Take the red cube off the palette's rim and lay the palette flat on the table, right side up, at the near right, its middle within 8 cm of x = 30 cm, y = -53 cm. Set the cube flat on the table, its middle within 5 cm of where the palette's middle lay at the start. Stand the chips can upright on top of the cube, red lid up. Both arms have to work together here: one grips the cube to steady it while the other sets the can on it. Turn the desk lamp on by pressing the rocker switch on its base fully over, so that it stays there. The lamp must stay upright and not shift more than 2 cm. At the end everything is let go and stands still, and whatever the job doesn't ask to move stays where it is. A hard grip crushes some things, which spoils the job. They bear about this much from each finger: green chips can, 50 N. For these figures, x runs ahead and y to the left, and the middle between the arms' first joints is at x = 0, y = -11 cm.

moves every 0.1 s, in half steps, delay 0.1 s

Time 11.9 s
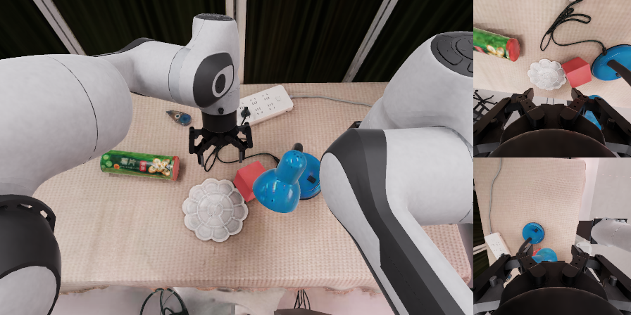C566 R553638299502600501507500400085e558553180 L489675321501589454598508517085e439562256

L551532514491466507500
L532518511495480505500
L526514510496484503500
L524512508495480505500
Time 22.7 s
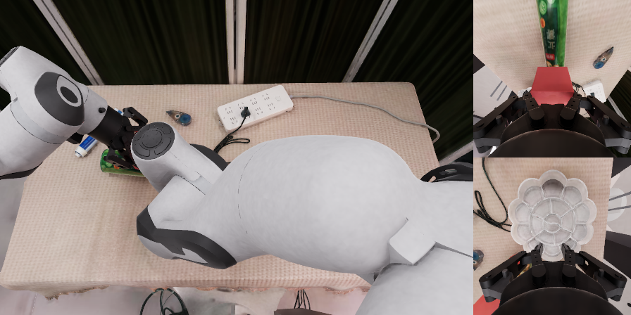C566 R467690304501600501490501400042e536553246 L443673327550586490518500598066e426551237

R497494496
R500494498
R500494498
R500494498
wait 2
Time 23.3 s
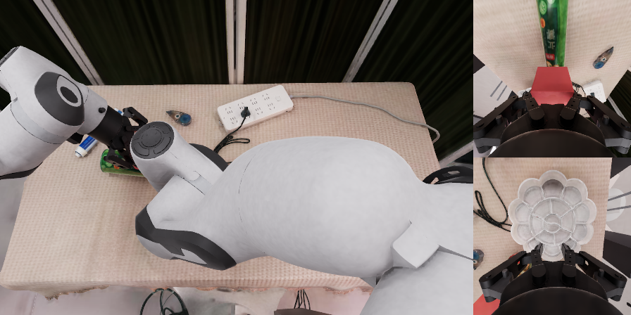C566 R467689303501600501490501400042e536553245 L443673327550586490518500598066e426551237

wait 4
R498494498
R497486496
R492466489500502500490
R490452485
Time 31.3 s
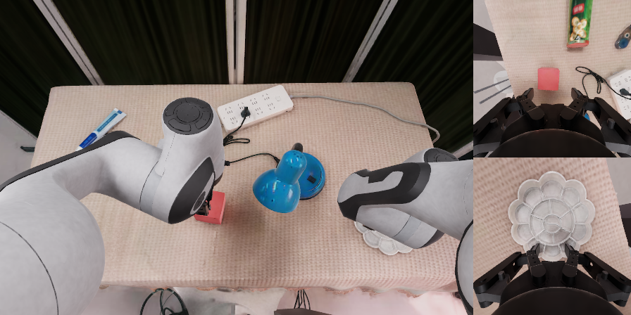C566 R588708300500600500453500412056e563551246 L481676304501600499512500599084e440546217

R502484502
R500460502
R500450498
R499460496
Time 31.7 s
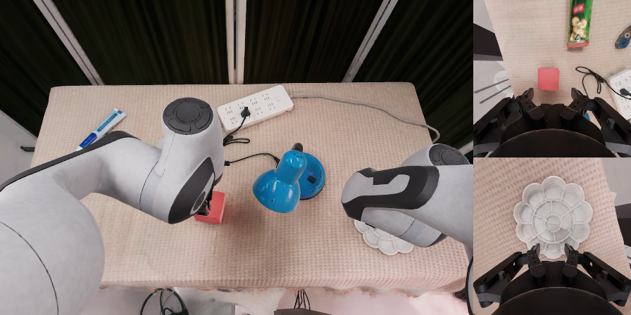C566 R588703301500600500453500412055e563550241 L481676304501600499512501599084e440546217

R501472496
R502478500
R500474500
R502478498
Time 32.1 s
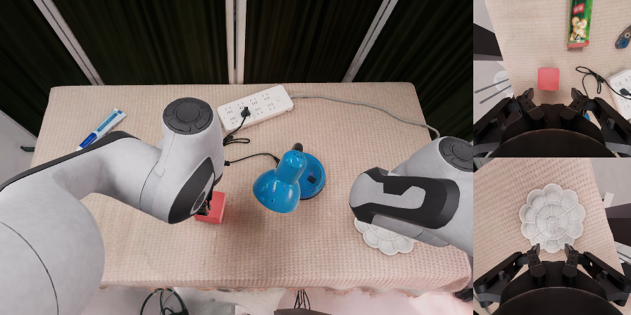C566 R588696301500600500453500412055e563547232 L481676304501600499512501599084e440546217

R502484498
R502488500
R502486500
R502486500
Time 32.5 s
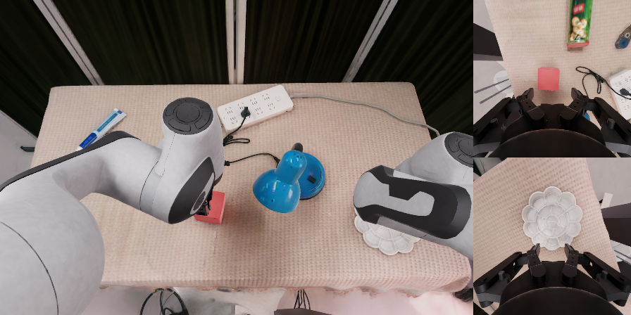C566 R588693301500600500453500412055e562546227 L481676304501600499512501599084e440546217

R502484500
R502492500
hold
hold
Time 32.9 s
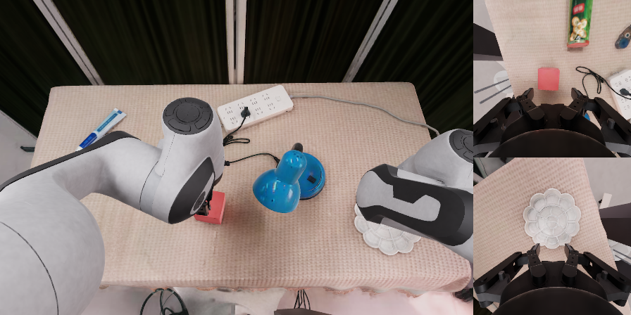C566 R588691301500600500453500412055e562546225 L481676304501600499512501599084e440546217

hold
R493500505502502500460 L493500505
R483498509502504502460 L483502509
R459496523505506509460 L461504520
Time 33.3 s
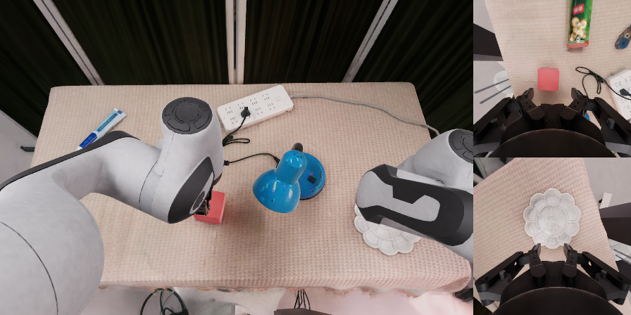C566 R588691301500600501452500412047e562546225 L480676305501600499512501599084e440546218

R442494531508508515460 L444506531
R437492536510506515467 L435506536
R440492532510506513477 L437506536
R446494529510506513487 L444504531
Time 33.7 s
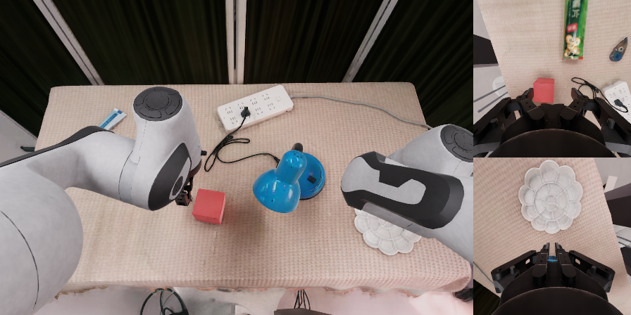C566 R577689307491599506448501415009e561546226 L469677310501600499512501599084e438546221

R446494531508508515500 L442506531
R446494533508508515500 L440506534
R446494533508506513500 L442506533
R452500528508506511500 L442506533
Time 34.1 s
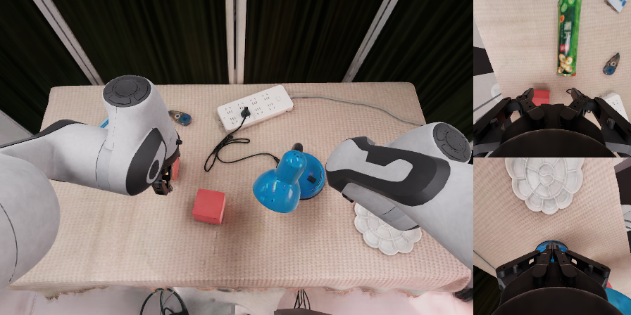C566 R565688313482598513443500418001e559546227 L456679317502600499512501599084e436547225

R455504525507506509499 L440506534
R460508526507504509499 L440506534
R469512521505502505499 L440512534
R480516515503502504499 L448518530
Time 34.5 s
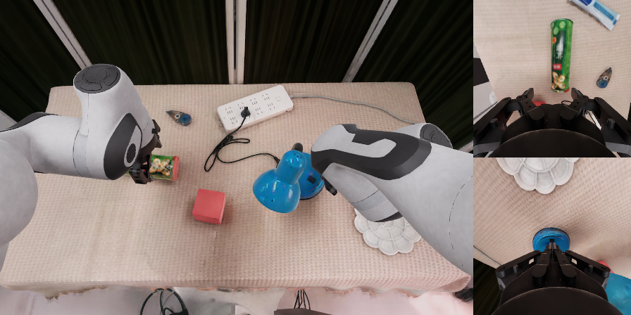C566 R556689318476595518440500420001e557546231 L444680323502600499512501599084e432548230

R487518510 L454518527
R489510510502502502499 L470510517
R495506507 L478508514
R498504502 L479512511
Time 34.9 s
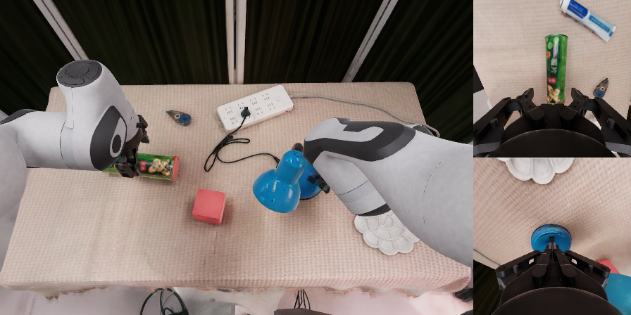C566 R553692320475595519439500421001e555548236 L436683328502600499512501599084e429550236

R498506502 L474516514
R498506502 L478512512
R497504505 L487506510
R498504502 L489506508
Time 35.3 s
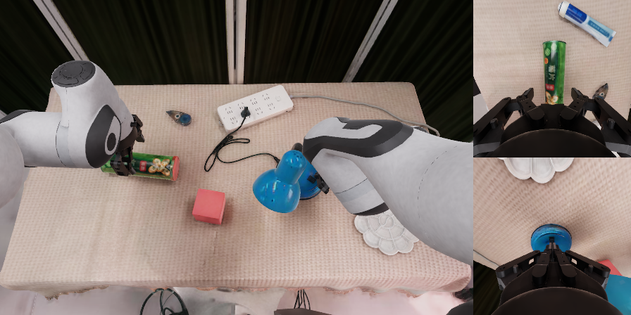C566 R553693320475595520439500421001e554548237 L432686330502600499512501599084e428551239

L487508508
L485508506
L489508508
L493506505
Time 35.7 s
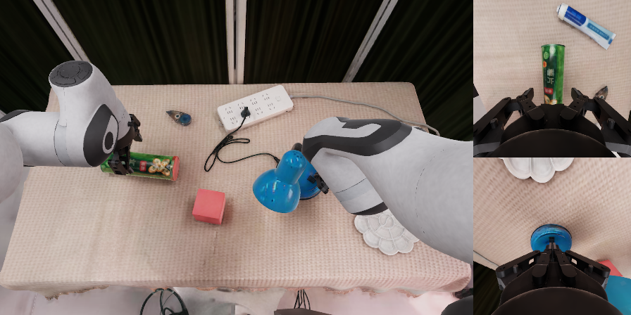C566 R553693320475595520439500421001e554548237 L429687331502600499512501599084e427552240

L497502505
L496500503
hold
hold
hold
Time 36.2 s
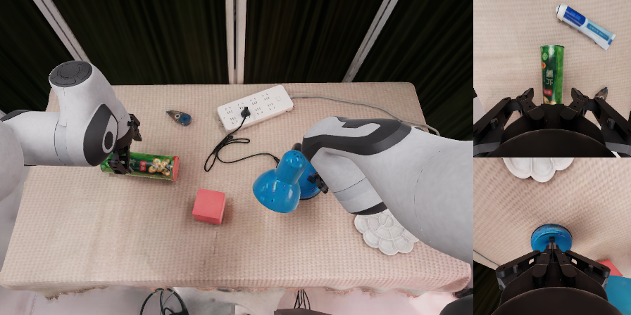C566 R553693320475595520439500421001e554548238 L429688332502600499512501599084e427552241

hold
hold
hold
R498504502 L500508500
R497510505 L500518500
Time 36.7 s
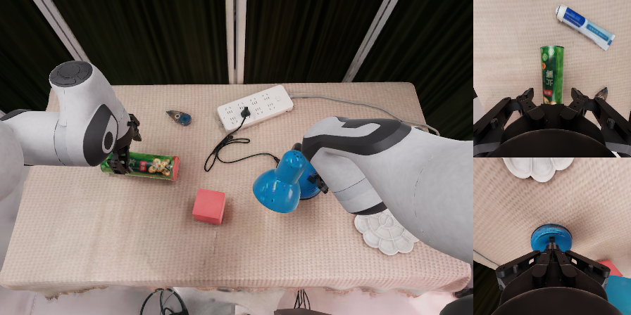C566 R553693320475595520439500421001e554548238 L429688332501600499512501599084e427553242

R493522507 L500542500
R489528510500498500499 L500558500
R491526507 L500566500
R497520507 L500560500
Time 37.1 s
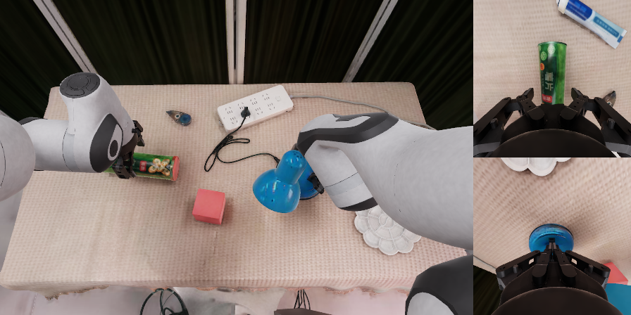C566 R551698321475595519439500420001e552550243 L429698331501600499512501599084e426556247

R500512502 L500538500
R500512500 L500522502
R500508500 L500506502502500500460
R500506502 L500504502500500500460
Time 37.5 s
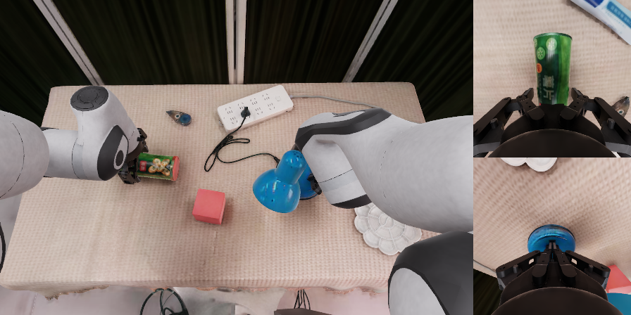C566 R551701322475595520439500420001e551551247 L429705331501600499512500599083e425559253

L500502498500500500460
L500502500500500500460
L500500500500500500460
L500500500500500500460
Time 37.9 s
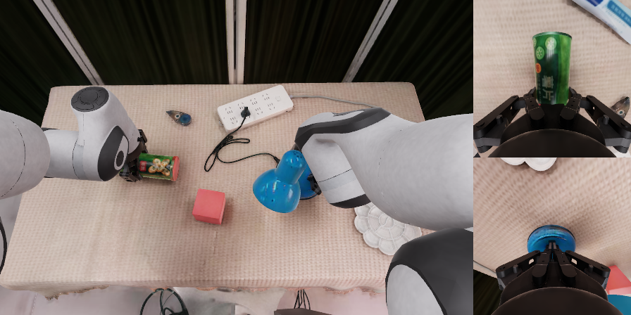C566 R551701322475595520439501420001e551552247 L429706331501600499512500599065e425560253

R500496500 L500488500500500500460
R502490500 L500478500
R506474497 L500446498
R509458493 L501422496
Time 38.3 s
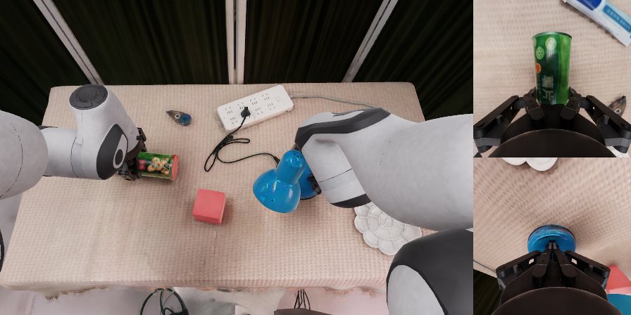C566 R551700322475595520440501420001e551551246 L429703332501600500512500599065e425558251

R512450484 L501412496
R513452482 L501416496
R512468484 L501446496
R508480489 L501466496
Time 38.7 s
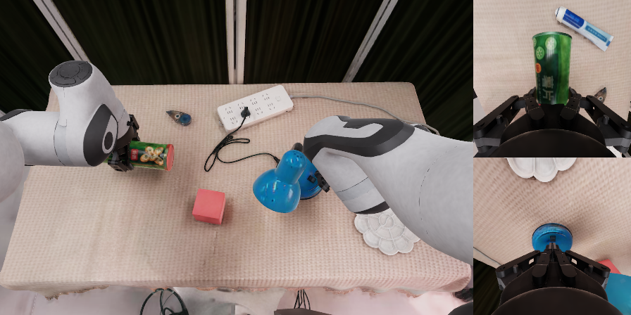C566 R554691321475595520439501420001e555548236 L429686332501600500512500599065e428552240

R503494493 L502490498
R499496496 L502496498
R499496496
R499496496
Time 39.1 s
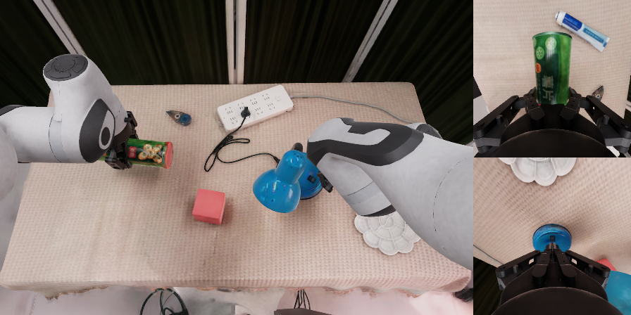C566 R555690320475595520440501420001e556547234 L429683332501600500512500599065e428551238

R499496496
R499498496
hold
hold
hold
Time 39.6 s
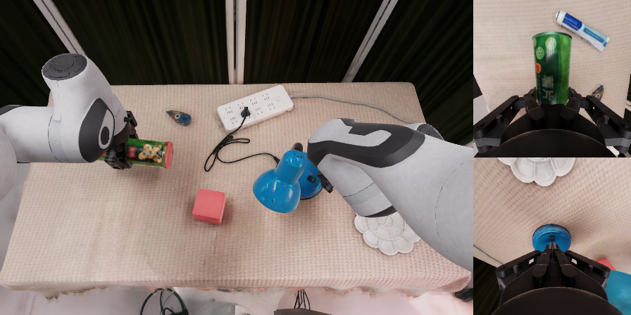C566 R555689320475595520439500420001e556547233 L429683331501600499512500599065e428551237

hold
R506498501500496502499 L502498500
R512498502500494502499 L502496500499500496490
R521490505499490504499 L503492495501500492490
R525482506497484507499 L505488495500498488490
R522462509496478511499 L509482491500498484490
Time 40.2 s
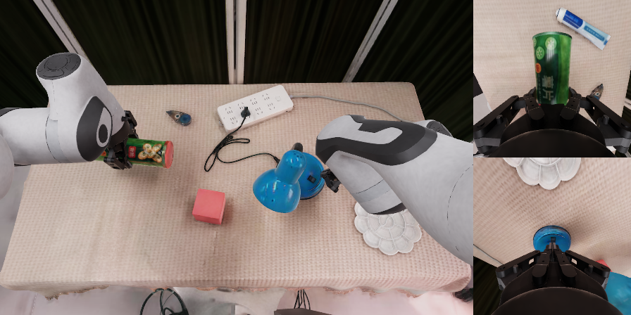C566 R557688320472594517445499417001e557547232 L429682331505600500511500599065e428550236

R520450509496474511499 L513478490499500480490
R505438507496470511499 L511474490498498476490
R495434507496470511499 L512472488498498474490
R495450507497480509499 L511480492499500480490
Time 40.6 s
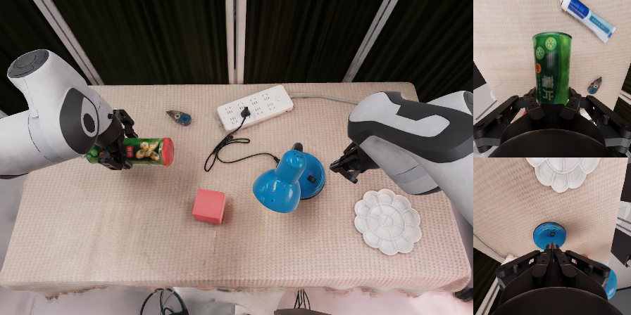C566 R560677321462592508463492407001e560546228 L431677329521598499510499600065e428549233

R491450505497482509499 L509480495501500482490
R482446501495478509499 L511480492499498480490
R479434505495478509499 L509476491499498480490
R483432507497476509499 L507474493499498480490
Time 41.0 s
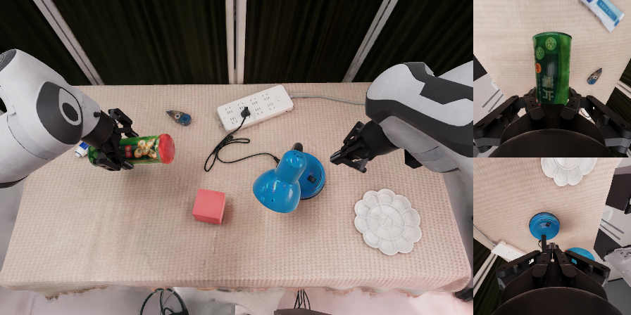C566 R556665322456590499478488403001e561546224 L434673327535594499509498600065e428548230

R482438503495476509499 L511476492501498478490
R481438505495478509499 L511478492499500478490
R477438508498476510499 L509478491499498480490
R472440504498474510499 L513476490499498478490
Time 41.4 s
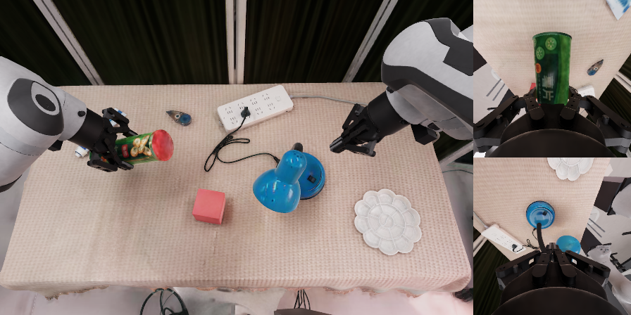C566 R552652323451586488496484401001e561545224 L436668325549587498507498600065e427548228

R477448506495478509499 L511480490501498480490
R465454507495476509540 L510482486499498478490
R452460505496470513540 L514480486498498474490
R458472506497478509540 L510486488499500480490
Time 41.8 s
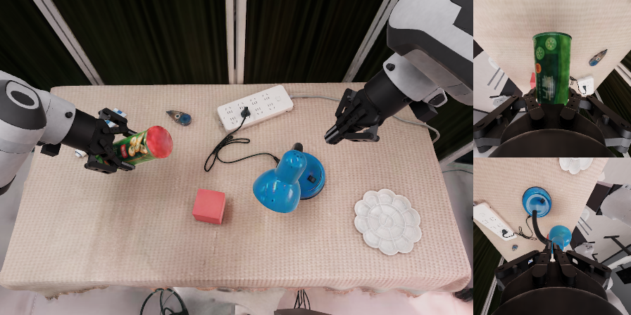C566 R545641323448582476516482403009e560546226 L439663322563578499505497600065e426548227

R455482507497480509540 L508490489501498482490
R443486501496476513540 L518492485499498478490
R442488503496478511540 L516494483499498480490
R442496507497480509540 L510496486500498484490
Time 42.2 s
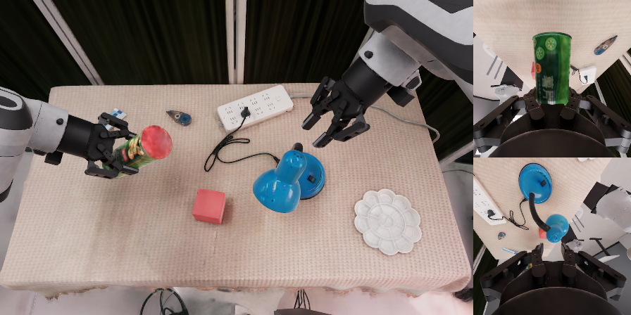C566 R535637322448578465534481408045e558547232 L442660319574567499504497600065e425548227

R439500499498478510535 L516496485499498480490
R431504501498478510526 L517498481499498478490
R430508507498478510517 L513500482499498480490
R434506502496476513508 L518498483499498480490
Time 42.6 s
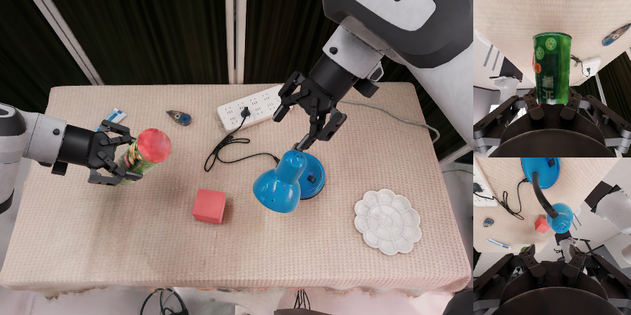C566 R522637322450574455549481415081e555548239 L445659315583555500502497600065e424548228

R438506504496478511500 L518498483499500480490
R436516506496476511500 L517500481499498478490
R438526504496474513500 L517498479498498476490
R450526506498480510500 L515500481499498480490
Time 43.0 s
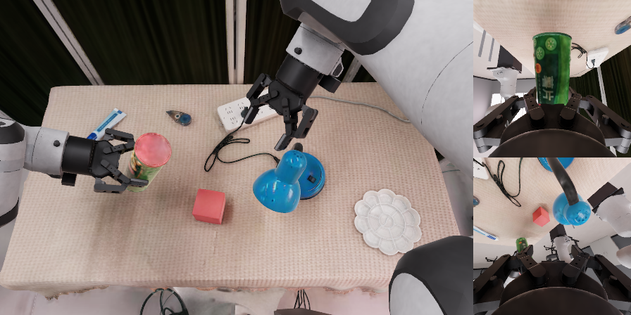C566 R509640321454569444565483426085e550552247 L449658311591541501501497600065e422549230

R457534509498480510500 L514500484499498480490
R458540506498474512500 L518498483499498478490
R460544506495478509500 L515500481497500480490
R465552509495480509500 L514502484497498482490
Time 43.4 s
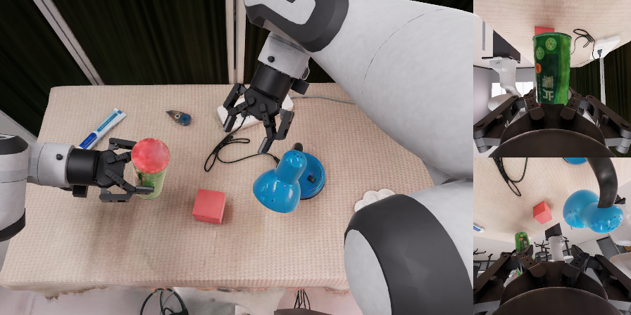C566 R499648322460564435578486439085e545557257 L453657307597526502499498600065e420550233

R473550508498476510500 L514496486499498480490
R473554510496476511500 L515498481499498482490
R467562509496478511500 L512502484500500484490
R469558509498476510500 L512500488498500486490
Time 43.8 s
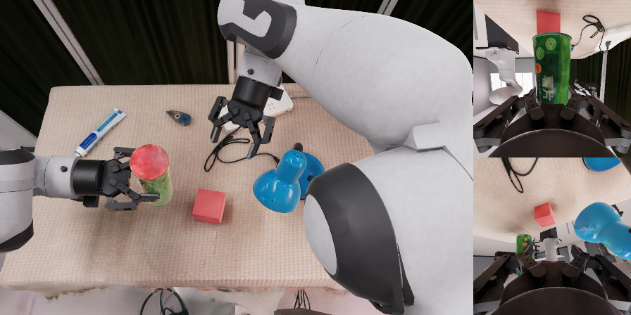C566 R493660322468560427588489453085e540566267 L457657304599513503498498600065e417552236

R473556508498476510500 L510500488498498486490
R471558507496478511500 L508502489498498488490
R474562504496480511500 L506500489498500490490
R476560502497482509500 L505502493499500492490
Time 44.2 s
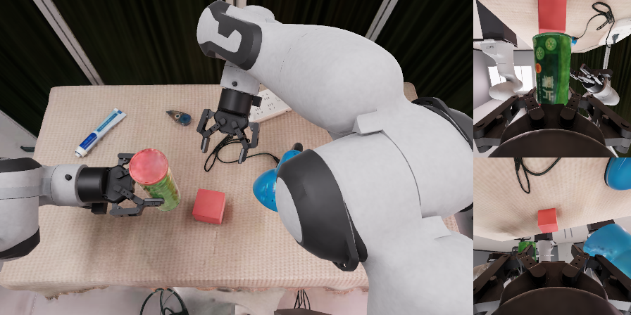C566 R488673323477556421595495468085e535576276 L459656301600503503497499600065e416553239

R477556497499486506500 L504502497499500494490
R479548497499488506500
R485542496499490506500 L500502498499500496490
R488530500499494504500
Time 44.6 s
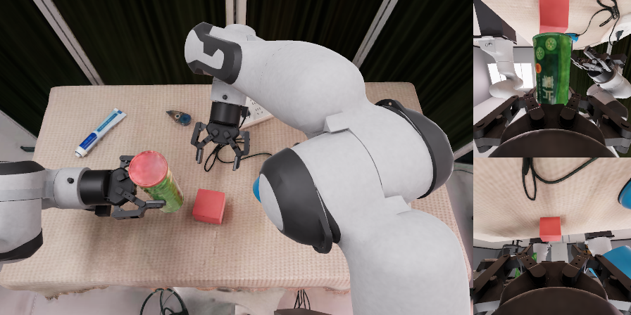C566 R484684322483554418598497478085e532585281 L460656300600500504496499600065e415554240

R490522498
R491520497501498504500
R493522495
R493522495499498504500
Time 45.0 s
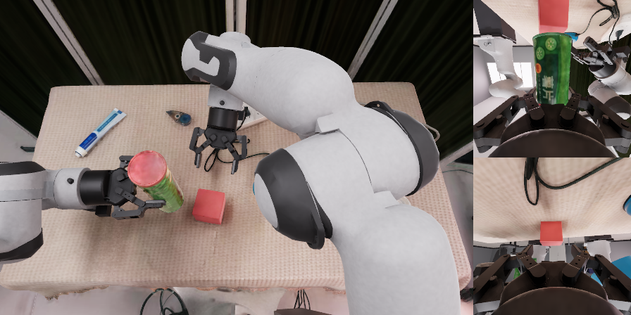C566 R483688321485554417598498481085e531588283 L460656300600499504496499600065e414554241

R491516495
R492512499
R494512499
R495514497
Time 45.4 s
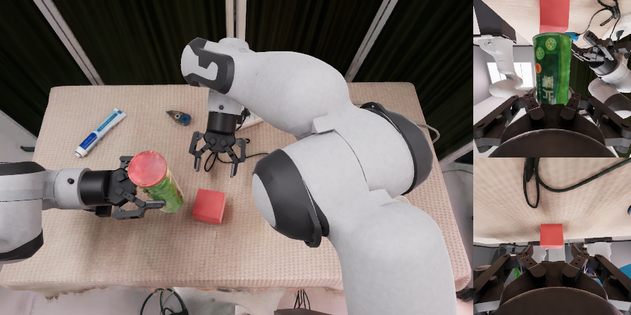C566 R482691320485553417598499481085e530589283 L460656300600499504496500600065e414554241

R495514495
R493508497
R494502499
R494502501
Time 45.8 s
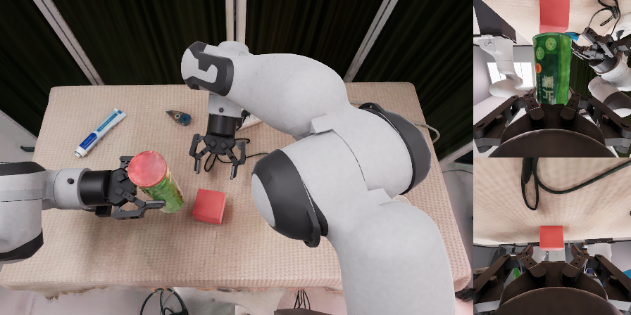C566 R482693319485553417598499482085e530590283 L460656300600499504496500600065e414554241

R496502501
R496502501
R496502501
R496502501
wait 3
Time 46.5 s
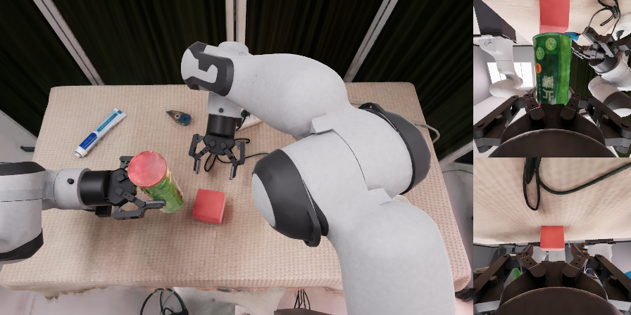C566 R482693319484553417598500481085e530590283 L460656300600499503497500600065e414554241

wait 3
R499504494 L506500499
R498506488 L510502500
R496516474 L522504501
R494522464 L531508503
R493526455 L543510503
R492528451 L547510505
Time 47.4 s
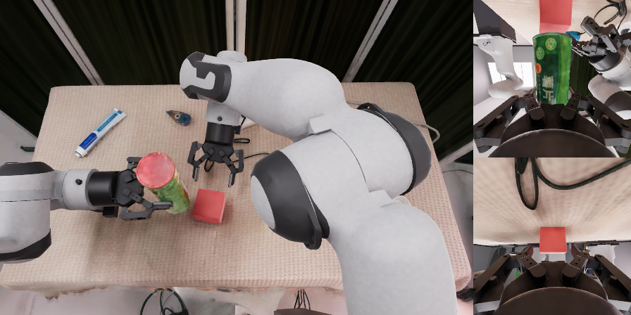C566 R481697314484553417598500481085e529589282 L464657300600498503497500600065e416554242

R495526454 L552510506
R496524458 L551512504
R498514474 L547512505
R500506486 L543512503
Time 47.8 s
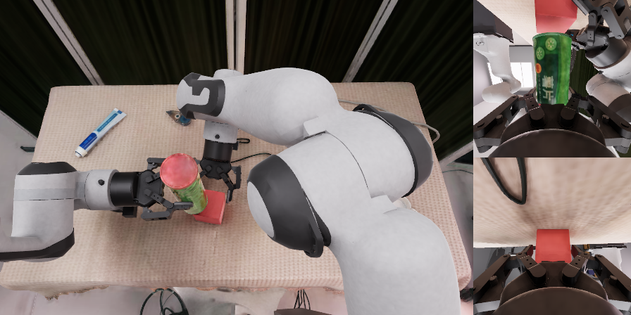C566 R479702305484553417598500481085e528586281 L475659300600498503497500600065e418554243

R499500496 L525508504
R501500496500498500460 L519510503
R501502494500498500460 L517512503
R501502496502500500460 L519518503
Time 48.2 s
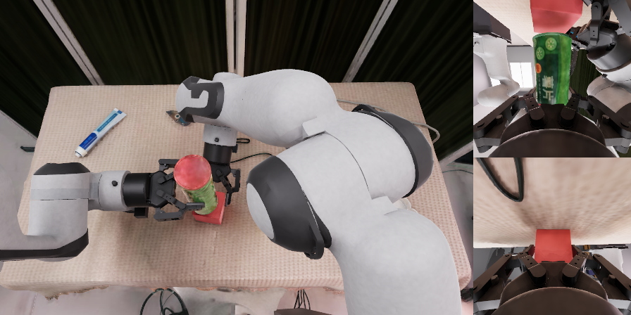C566 R479703304484553417598500482076e528586280 L480661301600498503497500600065e420555245

R502500498502500500460 L513520504
R502502498502500500460 L501512504
R502502498500500500460 L499510504
R502502498500500500460 L500512502
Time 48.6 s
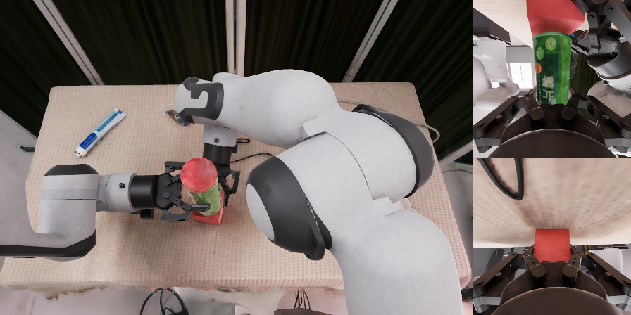C566 R479703304484553417598500482066e528585280 L482665301600498503497500600065e419557248

L500514502
L500514502
L500512502
L500510502
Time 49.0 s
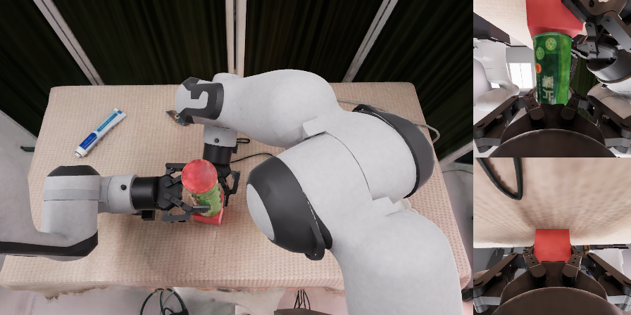C566 R479703304484553417598500482066e528585280 L482667301600498504496500600065e419558250

L500508502
L500508502
L500508500
L500506500
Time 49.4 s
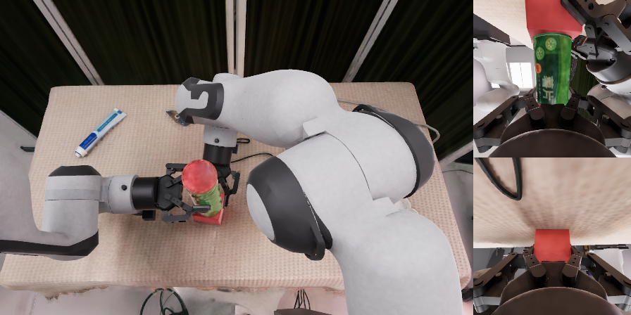C566 R479703304484553417598500482066e528585280 L482668301600498503497500600065e418559251

L500506500
L500506500
L500506500
L500506500
L500506500
L500506500
L500506502
L500506502
L500506502
L500506502
L500506502498500502520
L500504502498500502520
L498504500500500502520
L500496500500500500514
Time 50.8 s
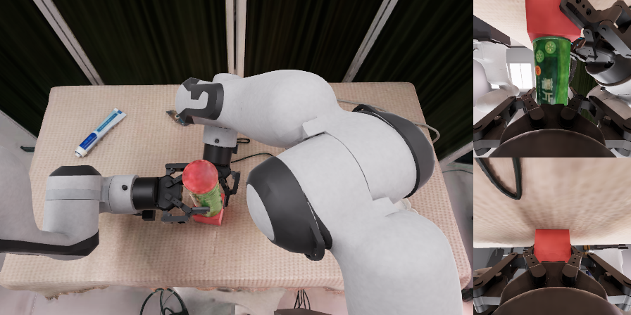C566 R479703303485553417598500482066e528585280 L482669301600499503497500600075e418559251

L494494501500500500506
L488494500
R500500502500500500519 L473490498
R500500502500500500519 L461488498
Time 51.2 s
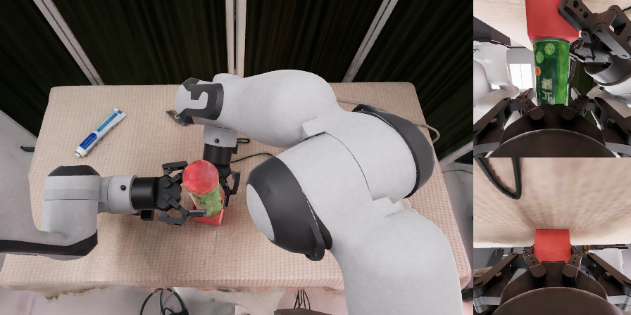C566 R479703303485553417598500482066e528585280 L481669301600500504496500600085e418559251

R500500502500500500519 L447482498
R498498502500500500512 L439478497
R498490510 L437468498
R500484516 L439460497
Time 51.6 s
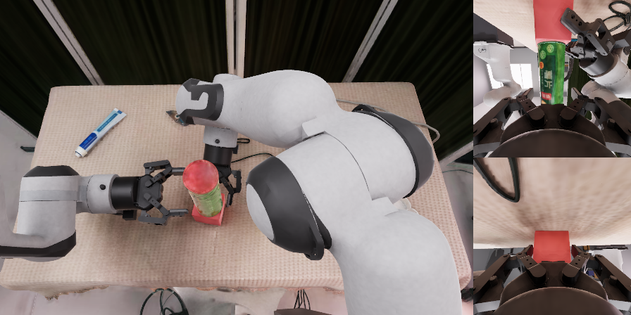C566 R479703304485554417598500482085e528585280 L470666301600499504496499600085e415558248

R502488514 L463470498
R507480529 L471470496
R509468545 L469466497
R508458551 L469466499
